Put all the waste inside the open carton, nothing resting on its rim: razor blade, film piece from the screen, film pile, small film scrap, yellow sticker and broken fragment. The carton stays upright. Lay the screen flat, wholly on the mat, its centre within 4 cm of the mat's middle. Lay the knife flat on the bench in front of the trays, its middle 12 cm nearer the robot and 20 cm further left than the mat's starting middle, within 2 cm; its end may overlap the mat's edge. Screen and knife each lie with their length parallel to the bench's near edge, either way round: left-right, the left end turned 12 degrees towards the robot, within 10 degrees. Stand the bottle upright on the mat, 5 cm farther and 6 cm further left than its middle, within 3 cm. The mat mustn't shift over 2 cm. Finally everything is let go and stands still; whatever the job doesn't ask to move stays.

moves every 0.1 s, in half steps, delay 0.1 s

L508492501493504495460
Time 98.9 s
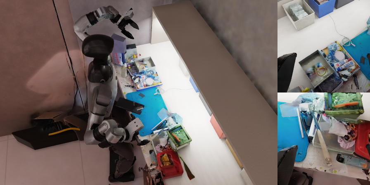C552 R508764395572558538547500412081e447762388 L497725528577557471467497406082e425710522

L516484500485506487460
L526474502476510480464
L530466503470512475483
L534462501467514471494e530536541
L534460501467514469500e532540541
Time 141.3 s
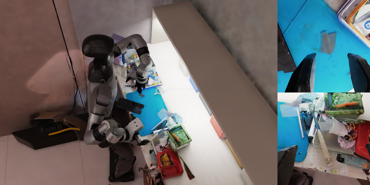C552 R508764395572558538547500412081e447762388 L504791480501600504555496583036e497729517

L499502494
hold
hold
hold
L500510500
L500520502
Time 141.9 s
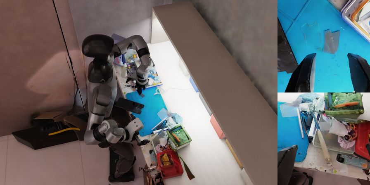C552 R508764395572558538547500412081e447762388 L504791479500600503557497582036e498730516

L500518502
L502516502
L502518502
L502516502
L502514502
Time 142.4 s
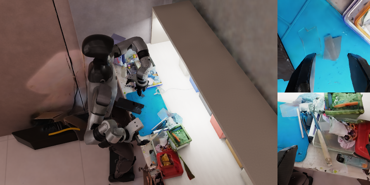C552 R508764395572558538547500412081e447762388 L504796479500600503557498582036e498733516

L500514502
L500512500
L500512502
L498514502
L498512502
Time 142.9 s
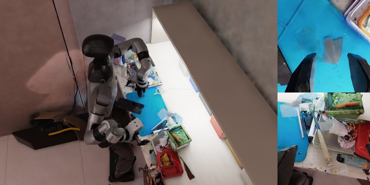C552 R508764395572558538547500412081e447762388 L505798479501600503557498582036e498734516

L498506502
L500504502
L498504502
L498504502
L498504502
L498504504
L498504504
L498504504
L498504502502500500464
L498504502502500500464
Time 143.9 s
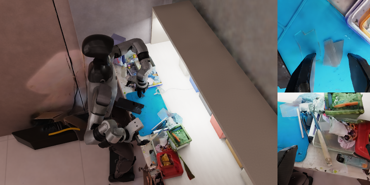C552 R508764395572558538547500412081e447762388 L505799479500600502557498582029e498735516

L498504504502500500478
L496504504502500500480
L496504504502500500480
L498504504502500500480
L498504504
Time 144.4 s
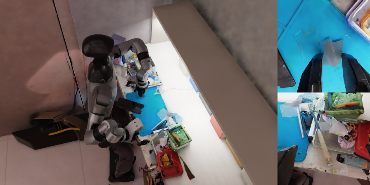C552 R508764395572558538547500412081e447762388 L505799478501600502558498582020e498734516

L498504504
L498504504
L498504504
L499474508502498500490
L499444514502494500490
L499418536504480500490
L497412553504468500490
L498428564506462499490
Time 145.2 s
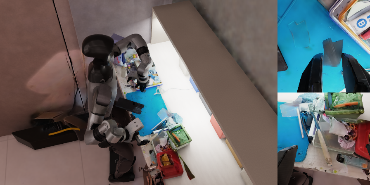C552 R508764395572558538547500412081e447762388 L508787485505600506547493588020e495728520

L496448569506462501490e452476543
L495472549504474504490e467490529
L501476550504474500490
L505476558506470497490
L505482554506472497490
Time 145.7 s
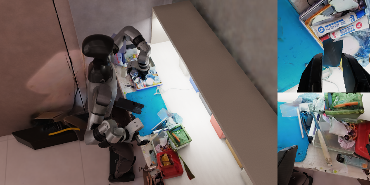C552 R508764395572558538547500412081e447762388 L508780497505599511526488596020e486723527

L505488556506472499490
L506490566506470499490
L508490560504472500490
L508492560506472501490
L508494566506468501490
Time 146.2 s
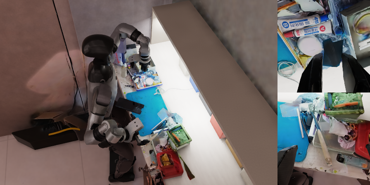C552 R508764395572558538547500412081e447762388 L509777512503598518502482598020e479722532

L508494560506472499490
L508498564506470499490
L508502568506470501490
L506504566506470501490
L505516552506478499490
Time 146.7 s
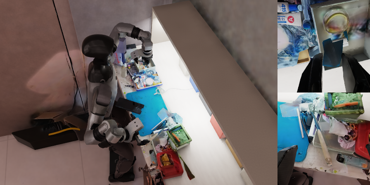C552 R508764395572558538547500412081e447762388 L511777524498597522481478596020e477722533

L504526540504482500490
L503528536504486500490
L507522528504488500490
L506516522504490498490
L506514518502492498490
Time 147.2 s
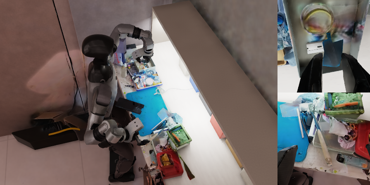C552 R508764395572558538547500412081e447762388 L512782532495597525471475592020e477724533

L503512516502494498490
L503506512
L502508504
L502512502
L502514500
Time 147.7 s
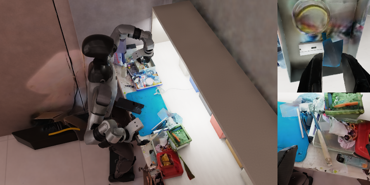C552 R508764395572558538547500412081e447762388 L512785535494596526468474591020e478725533

L504510500
L504504498
hold
hold
hold
